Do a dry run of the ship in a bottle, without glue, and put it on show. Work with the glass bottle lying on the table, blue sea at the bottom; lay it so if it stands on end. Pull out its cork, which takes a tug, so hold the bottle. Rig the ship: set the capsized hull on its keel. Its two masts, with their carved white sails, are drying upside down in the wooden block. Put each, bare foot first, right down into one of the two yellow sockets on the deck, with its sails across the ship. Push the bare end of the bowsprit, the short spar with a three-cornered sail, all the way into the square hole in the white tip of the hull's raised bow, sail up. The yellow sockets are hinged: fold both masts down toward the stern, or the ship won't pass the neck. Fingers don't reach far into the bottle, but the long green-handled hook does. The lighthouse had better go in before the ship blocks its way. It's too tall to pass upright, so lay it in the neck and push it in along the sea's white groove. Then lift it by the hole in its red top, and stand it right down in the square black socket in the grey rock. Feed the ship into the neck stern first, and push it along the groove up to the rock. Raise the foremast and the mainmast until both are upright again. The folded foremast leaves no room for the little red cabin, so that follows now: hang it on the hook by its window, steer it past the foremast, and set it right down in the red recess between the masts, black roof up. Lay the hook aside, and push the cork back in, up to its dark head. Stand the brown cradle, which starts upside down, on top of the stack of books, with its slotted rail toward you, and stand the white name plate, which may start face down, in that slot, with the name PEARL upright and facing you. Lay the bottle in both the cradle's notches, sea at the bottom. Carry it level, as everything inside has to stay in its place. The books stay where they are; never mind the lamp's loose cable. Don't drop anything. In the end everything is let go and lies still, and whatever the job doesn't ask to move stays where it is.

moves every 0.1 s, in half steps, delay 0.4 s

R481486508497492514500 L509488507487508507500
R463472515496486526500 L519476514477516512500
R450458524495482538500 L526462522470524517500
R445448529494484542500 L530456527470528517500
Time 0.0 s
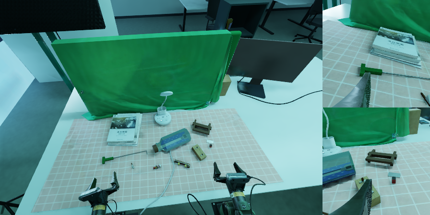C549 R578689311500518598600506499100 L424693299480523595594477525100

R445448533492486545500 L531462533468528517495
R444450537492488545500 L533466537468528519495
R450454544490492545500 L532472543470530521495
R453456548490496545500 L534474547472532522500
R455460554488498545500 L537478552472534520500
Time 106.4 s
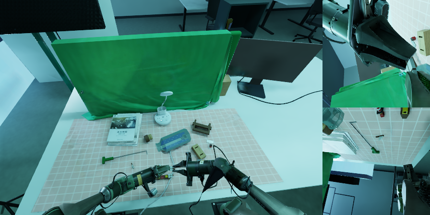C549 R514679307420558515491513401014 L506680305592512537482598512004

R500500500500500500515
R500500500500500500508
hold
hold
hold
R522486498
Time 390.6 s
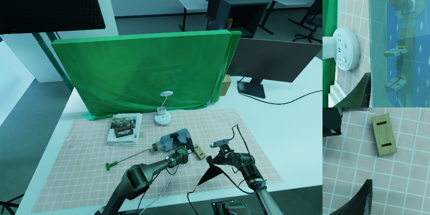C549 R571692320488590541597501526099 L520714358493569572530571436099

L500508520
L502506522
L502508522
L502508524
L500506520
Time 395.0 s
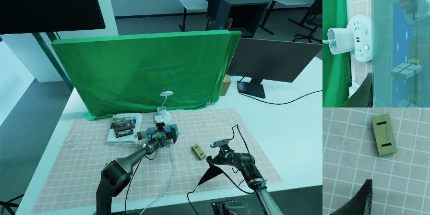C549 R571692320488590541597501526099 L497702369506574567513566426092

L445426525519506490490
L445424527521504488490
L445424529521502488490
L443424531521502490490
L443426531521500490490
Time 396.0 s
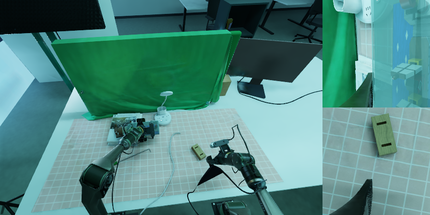C549 R571692320488590541597501526099 L466699375508575565512564424092

L438428537527496492490
L438430539527496492490
L436432540527494494490
L436436540524494496490
L434438544524494496490
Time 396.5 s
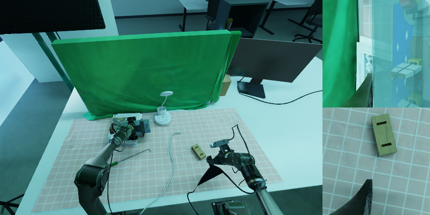C549 R571692320488590541597501526099 L452700378506576565515563424092

L438440545526494496490
L444440541526494498490
L452440538524494498490
L463448535524494500490
L471454531524496500490
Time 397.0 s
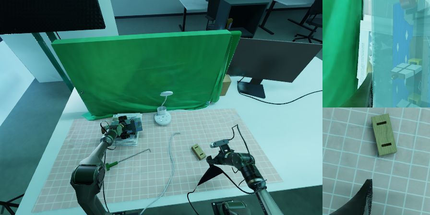C549 R571692320488590541597501526099 L438700380505576565519563425092

L477458530522496500490
L482460526522498500490
L488464525520498500490
L490468523520498502490
L492474521518496502490
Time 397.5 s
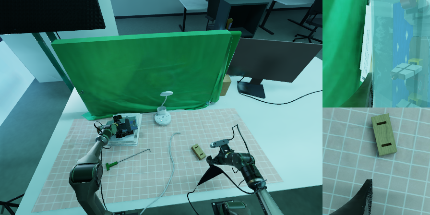C549 R571692320488590541597501526099 L430701383504574567521565427092

L492478519516496501490
L492478517516498501490
L494478518514498501490
L495478516514498501490
L495476516512498501490
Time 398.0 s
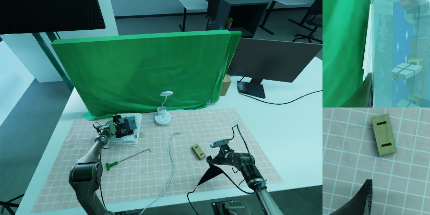C549 R571692320488590541597501526099 L429701384505572569522567429092

L495476516512498503490
L495476516512498503490
L495478514512498501490
L495478512510498501490
L497476506508498501490
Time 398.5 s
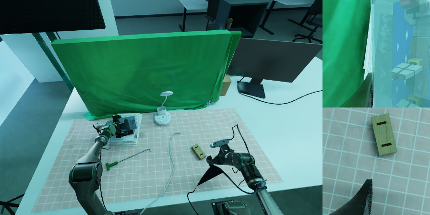C549 R571692320488590541597501526099 L429701384505571570522568430092

L499476506506498501490
L499476506506500501490
L502478504506500499490
L502478504506500499490
L502480504
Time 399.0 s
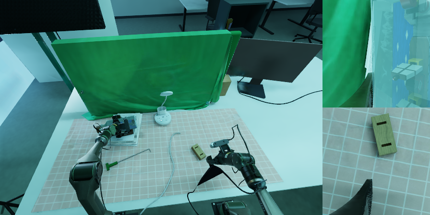C549 R571692320488590541597501526099 L428702385503570571522569431092

L500486504
L500492502
L500496502
hold
hold
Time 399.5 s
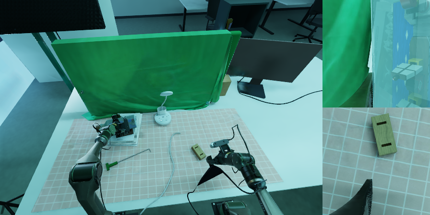C549 R571692320488590541597501526099 L428700386503569573522570433092

hold
hold
hold
hold
L498510502
